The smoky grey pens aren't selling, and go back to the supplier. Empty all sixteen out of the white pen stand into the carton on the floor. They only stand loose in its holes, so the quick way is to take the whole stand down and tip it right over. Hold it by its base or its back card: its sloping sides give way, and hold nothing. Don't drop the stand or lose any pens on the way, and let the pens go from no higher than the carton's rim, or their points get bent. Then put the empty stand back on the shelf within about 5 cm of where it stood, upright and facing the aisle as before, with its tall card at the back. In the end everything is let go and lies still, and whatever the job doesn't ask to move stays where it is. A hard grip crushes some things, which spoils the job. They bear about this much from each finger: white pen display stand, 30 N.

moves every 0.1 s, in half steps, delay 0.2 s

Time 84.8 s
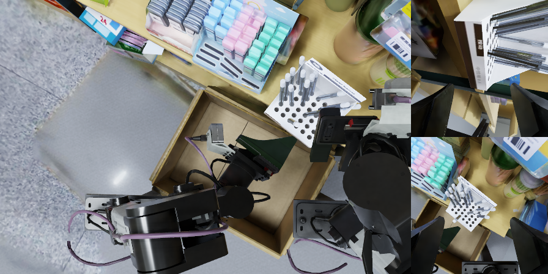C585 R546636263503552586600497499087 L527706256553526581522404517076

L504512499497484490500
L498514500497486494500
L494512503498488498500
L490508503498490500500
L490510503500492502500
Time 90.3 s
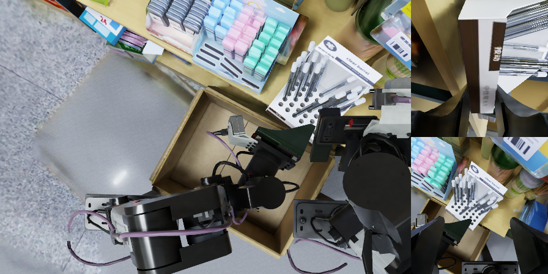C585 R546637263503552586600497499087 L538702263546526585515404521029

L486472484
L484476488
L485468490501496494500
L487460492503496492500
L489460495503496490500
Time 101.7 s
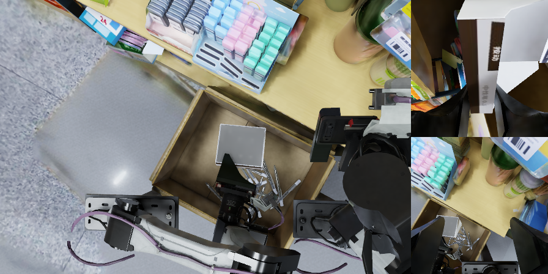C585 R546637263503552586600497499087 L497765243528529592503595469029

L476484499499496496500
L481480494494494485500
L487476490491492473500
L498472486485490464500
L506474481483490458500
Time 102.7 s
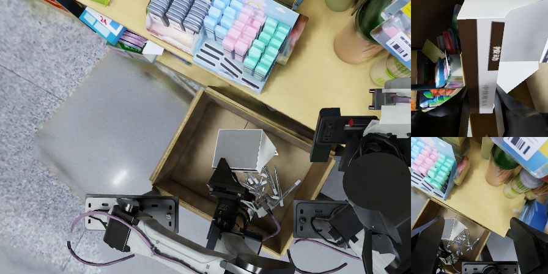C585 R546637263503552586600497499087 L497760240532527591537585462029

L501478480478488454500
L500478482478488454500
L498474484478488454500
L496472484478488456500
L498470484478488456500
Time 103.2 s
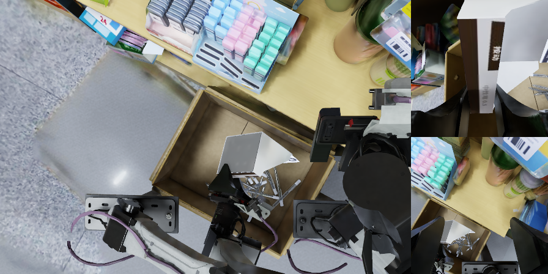C585 R546637263503552586600497499087 L502755236536526590565562456029

L500468484480486456500
L500464486480486456500
L497460488482484456500
L493452493485484458500
L493448495485482458500
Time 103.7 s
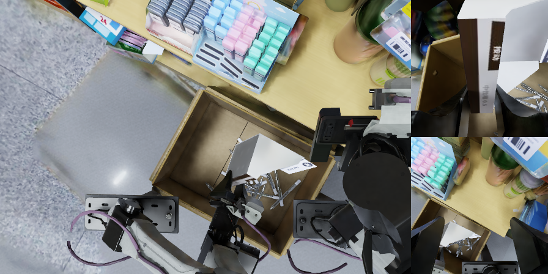C585 R546637263503552586600497499087 L505749233538525589584531455029

L492442501487482457500
L493436505487482459500
L491432511489484461500
L492430515489484461500
L493430521489484459500
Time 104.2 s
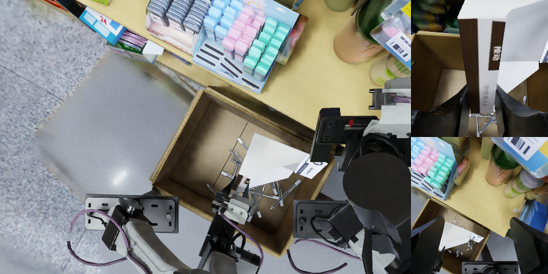C585 R546637263503552586600497499087 L508738231537524590593495463029

L493430525487484459500
L496428529485484460500
L502428528484484456500
L511426523482486454500
L516426518480490452500
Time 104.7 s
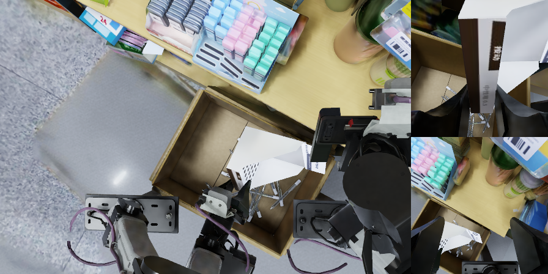C585 R546637263503552586600497499087 L508726233537523590590469471029

L518426514480494452500
L517428508478498454500
L524430501478502456500
L528432498476504457500
L532438498475508459500
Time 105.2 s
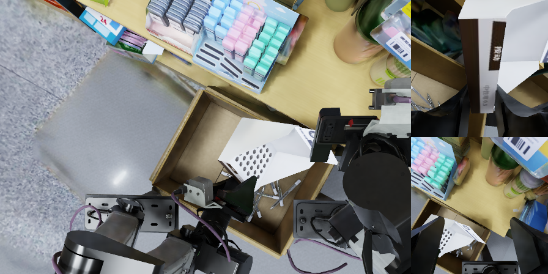C585 R546637263503552586600497499087 L510708237539520590574435483029

L536440497473512459500
L544444498472514457500
L554442499472516455500
L568448512472514453500
L579448522473514449500
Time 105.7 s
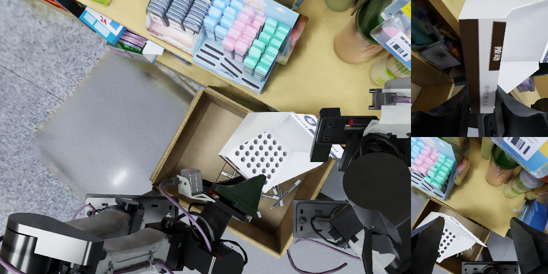C585 R546637263503552586600497499087 L513696238545519587553416491029

L589454533476512453500
L597458534478514454500
L591450519483516460500
L593448520485516462500
L595454530485512464500
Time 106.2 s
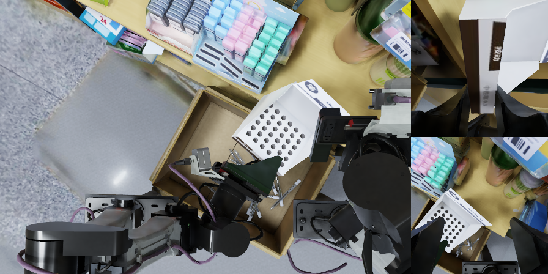C585 R546637263503552586600497499087 L522692248545520587532406505029

L580464526486512470500
L579470532489512473500
L577472539489514475500
L574496543491512477500
L567516536493514479500
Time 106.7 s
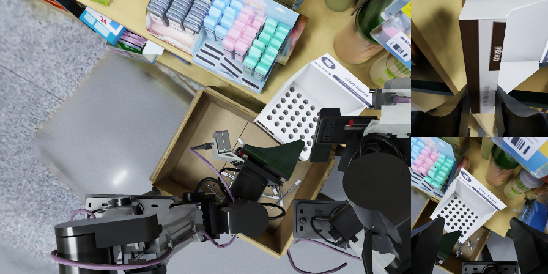C585 R546637263503552586600497499087 L531690256546520586522403511029

L555530519496516482500
L550520514497518480500
L550492510499516476500
L547482508501516474500
L545480504501514476500
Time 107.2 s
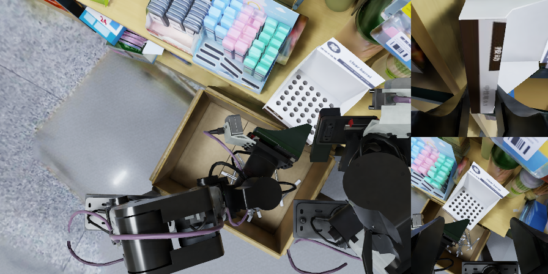C585 R546637263503552586600497499087 L536702264545524586523404515029

L541486505501514480500
L537486503500514482500
L535488504500514486500
L533492502500514488500
L532496500501514490500
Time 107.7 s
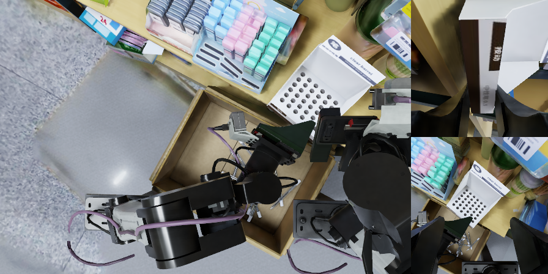C585 R546637263503552586600497499087 L538704265547521586517403515029

L530500500501514490500
L528500500499512492500
L526498499499512494500
L524498497499512496500
L524498497498514498500
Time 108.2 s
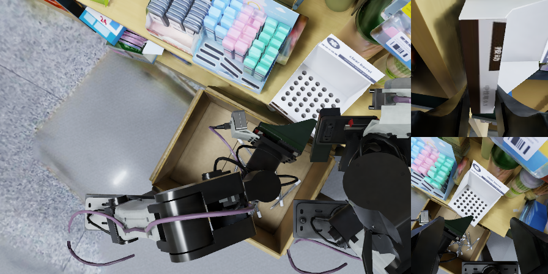C585 R546637263503552586600497499087 L539705266547519586513402514029

L524496497498514498500
L524498497498514498500
L524496497498512498500
L524496497498512498500
L524496497498514498500
L524498497498514498500
L524498497498514498500
L524496497498512498500
L524496497500512498500
L524496497498512498500
L524496497498514498500
L524498495498514498500
L524498497498514498500
L524496497498514498500
L524496497498514498500
L524496497500512498500
L524496497500512498500
L524496497500512498500
L524496497498514498500
L524498495498514498500
L522498495498512498500
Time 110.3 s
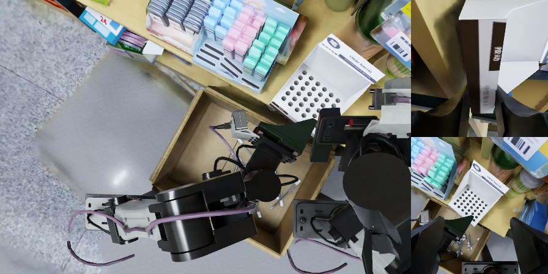C585 R546637263503552586600497499087 L539705266548518586513402514029

L519498494500512498500
L520498496500512498500
L520498496500512498500
L520496496500512498500
L519496494500510498500
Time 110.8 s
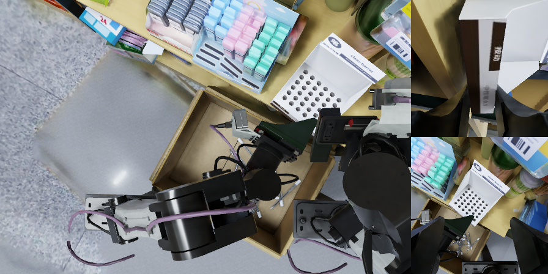C585 R546637263503552586600497499087 L540705266548518586513402514029

L519496494500510498500
L517492494500510498525
L519488494500512498525
L519484494500512498518
L519480494500512498500
L513480488498510500500
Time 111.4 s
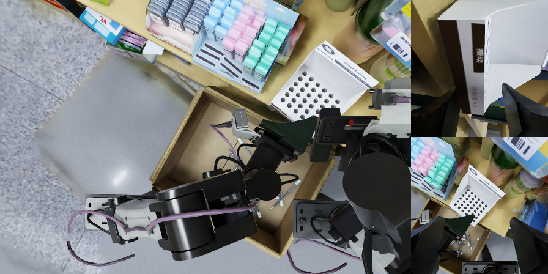C585 R546637263503552586600497499087 L540705266548518586513402514053

L508480481496510501500
L500480468494510499500
L492484457492512501500
L481490444490510503500
L474488439489508505500
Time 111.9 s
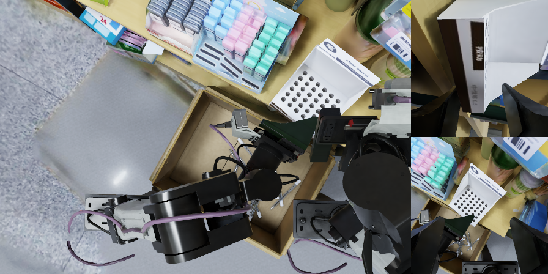C585 R546637263503552586600497499087 L539704265549520585515402514053

L473478443491506509500
L472474455496506513500
L473480465498504516500
L479498476498504516500
L474496471499506524500
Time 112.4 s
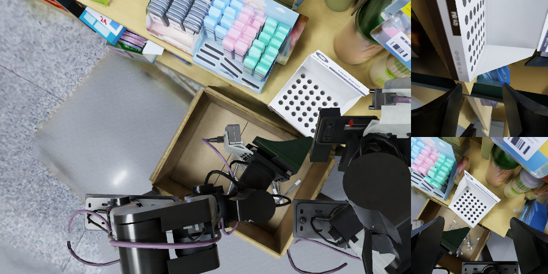C585 R546637263503552586600497499087 L536700256552524582519403516053

L469486464502508532500
L474482467501508526500
L479498480501506522500
L483526492501504522500
L487528494500504518500
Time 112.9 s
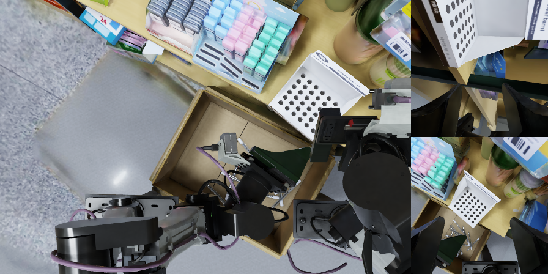C585 R546637263503552586600497499087 L533693251552526581526404515053

L491516493500504512500
L493514493499504510500
L493512493499504508500
L495508493499504506500
L495508493499504506500
